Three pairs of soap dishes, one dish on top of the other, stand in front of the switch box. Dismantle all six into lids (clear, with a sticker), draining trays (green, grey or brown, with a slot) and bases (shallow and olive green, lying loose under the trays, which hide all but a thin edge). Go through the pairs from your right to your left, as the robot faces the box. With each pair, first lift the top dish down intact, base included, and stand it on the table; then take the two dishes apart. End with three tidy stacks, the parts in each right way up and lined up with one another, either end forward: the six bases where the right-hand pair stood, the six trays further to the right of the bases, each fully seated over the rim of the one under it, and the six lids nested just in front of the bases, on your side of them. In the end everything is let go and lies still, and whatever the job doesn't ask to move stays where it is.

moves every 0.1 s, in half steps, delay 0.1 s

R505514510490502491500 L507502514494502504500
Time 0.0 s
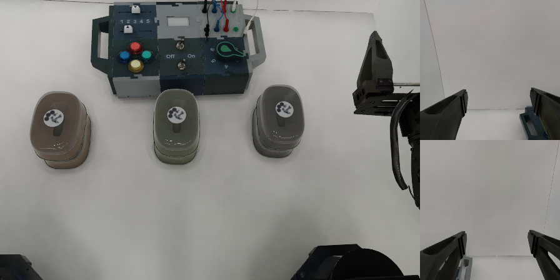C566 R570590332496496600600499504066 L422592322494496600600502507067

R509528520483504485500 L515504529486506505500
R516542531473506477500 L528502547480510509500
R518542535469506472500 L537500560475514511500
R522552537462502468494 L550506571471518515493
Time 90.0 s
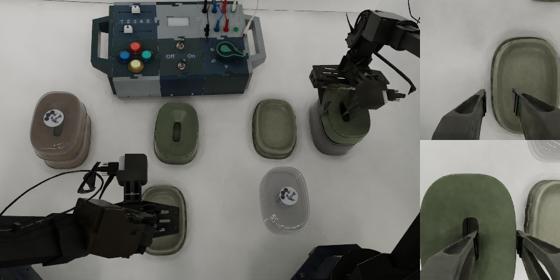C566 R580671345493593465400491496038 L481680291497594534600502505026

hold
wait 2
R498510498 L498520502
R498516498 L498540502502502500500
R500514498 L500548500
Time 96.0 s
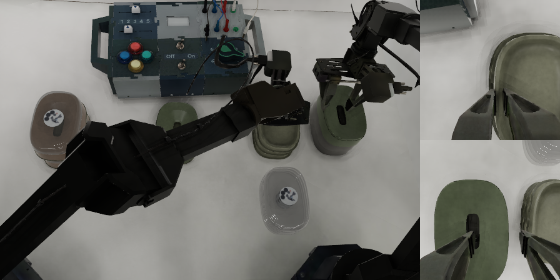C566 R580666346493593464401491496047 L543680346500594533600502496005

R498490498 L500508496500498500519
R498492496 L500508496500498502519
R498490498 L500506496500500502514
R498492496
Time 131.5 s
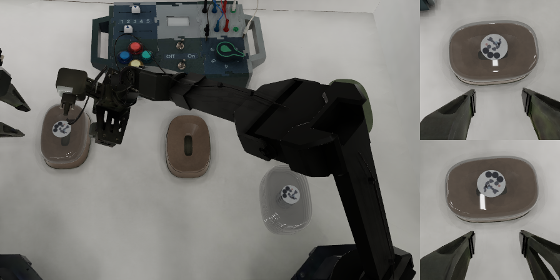C566 R453675335446584500500501600047 L422672334556583499499499400048

R494494500
R498494502
R498494502
R498496500
R500496500
R500496500
R500496500
R500496500
R500496500
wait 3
R492514500500494500500 L510524501500494500500
R484530497500486500500 L518546501500486500500
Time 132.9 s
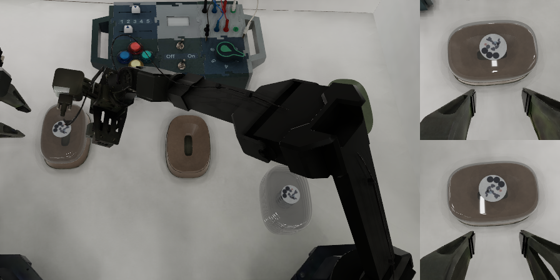C566 R452674335445583500499500600047 L422673334556583499500499400048

R486550499498488500500 L518558499498488500500
R494570496496492498500 L514558495498494500500
R500556496 L514540493
R502536498 L512518493
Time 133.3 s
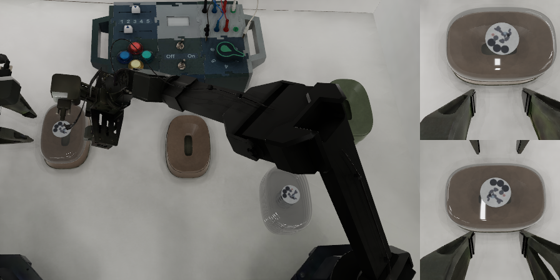C566 R450680335444583496494500600047 L422682335556583503506499400048

R504522500 L512506495
R504522498 L512502495
R504522498 L512504493
R504522498 L512502495
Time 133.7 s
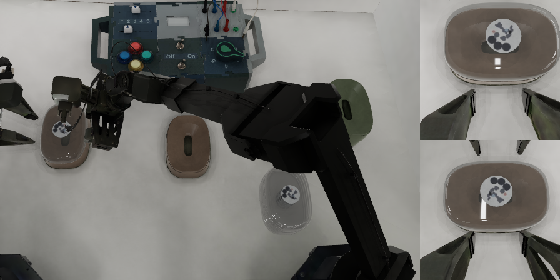C566 R450681334444583496494500600047 L422683335556583503506499400048

R504516500 L510502495
R502510500 L504500498
R502504502
hold
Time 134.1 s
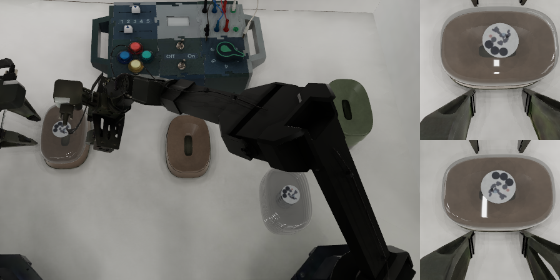C566 R450683334445583496493501600047 L423683334556583502505499400048

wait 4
R492502498 L508502498
R484502497 L516502499
R478496491502498502500 L522500499500502498500
R475494483 L526498501
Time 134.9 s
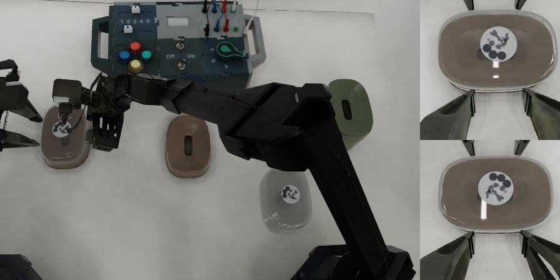C566 R449683335445583496493500600047 L425684334556583501505498400048

R475490481 L520496501500502498500
R475488479 L520496501
R475478481 L518488501
R475468481502496504500 L514480503
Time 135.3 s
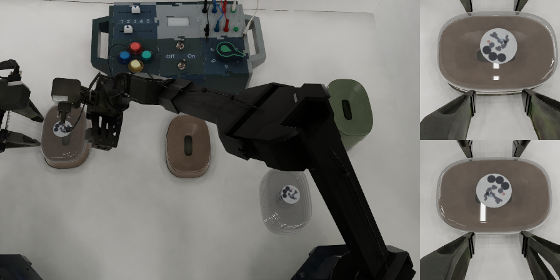C566 R449683336445584496494500600047 L425684334556583502506498400048

R475448475502496506500 L524462499
R476424469502496506500 L530446498500506498500
R518412465502498506500 L569436488500506496500
R560410461502500506500 L607432478500506496500
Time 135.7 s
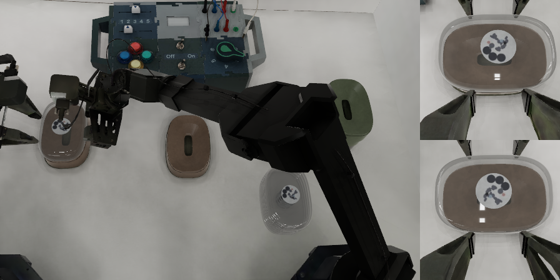C566 R451677334445584496494501600047 L427677333557582501506498400048

R599426453 L644442469500506496500
R619442448 L660454462
R627458443498500504500 L668468457
R629468441 L669472455
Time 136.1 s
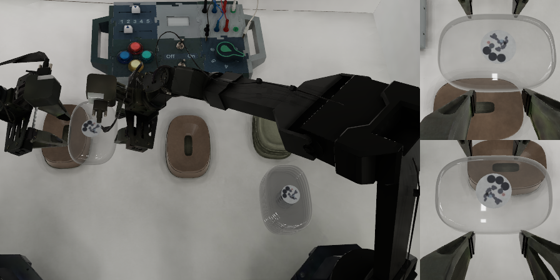C566 R474669329445583496494500600047 L450669327557582501505498400048

R631476439 L669478453
R629480439 L669480451
R631488439496500502500 L673478455504504496500
R631490439 L674476459504504496500
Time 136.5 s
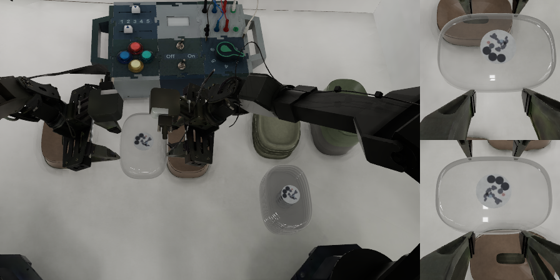C566 R500667322445583497494500600047 L476666320556583501505498400048

R633494437494500502500 L675480455504504496500
R635498437494498502500 L675486453502506496500
R636500435492498504500 L677486453504506494500
R634502435492500504500 L677486451504508496500
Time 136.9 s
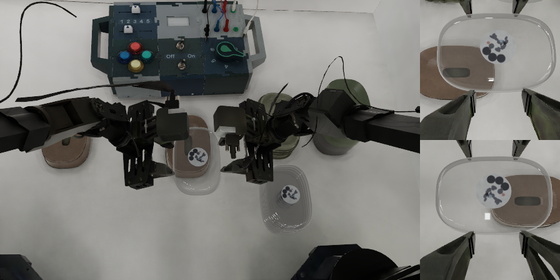C566 R526666314445583496494500600047 L502666312555583501505498400048

R632504433492500504500 L677484453506506494500
R630506433492500506500 L677482453506506494500
R624510432490498505500 L675482453506506492500
R618514430488500507500 L671482455506506492500
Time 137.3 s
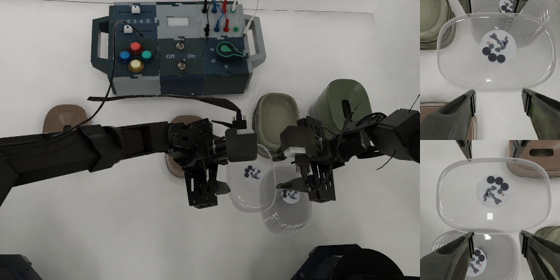C566 R552666306444583497494500600047 L528666305555583501505497400048

R585530442488500507500 L636500467508506492500
R553546451488500505500 L599518477506506492500
R516550463490498505500 L559526489504502494500
R495548472492500506500 L534526498504500496500
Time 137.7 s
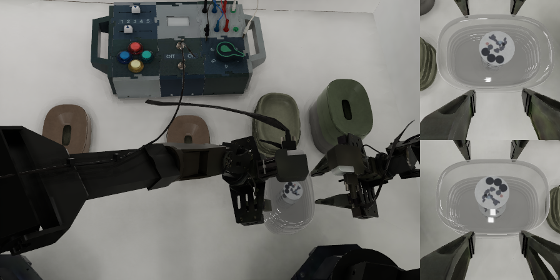C566 R567672302444583496494501600047 L543672300555583500504498400048

R487532475492500506500 L518514503504500496500
R489518477492502504500 L512502509504500496500
R499510478492500504500 L499492512
R507508482494498502500 L485490517504498498500
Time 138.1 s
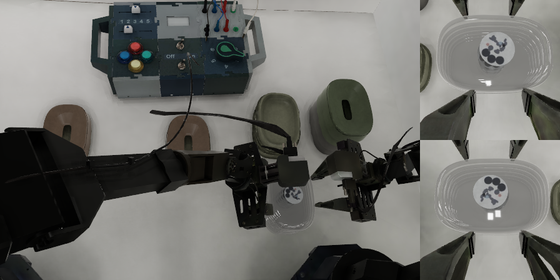C566 R567675302444583497495500600047 L544675300555583500503499400048

R511490485 L481474519
R513472489496500502500 L485454521504496496500
R508468492498502502500 L491456520502496496500
R504472496500502500500 L495470512502498498500
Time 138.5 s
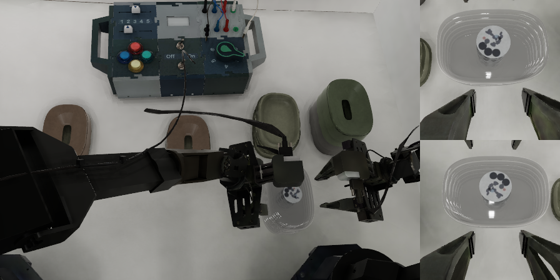C566 R570671302444583497494500600047 L541672300554584500502498400048

R500486494 L499480510
R496496492 L501480512
R495500490 L503480514
R497502490 L503480514502496496500
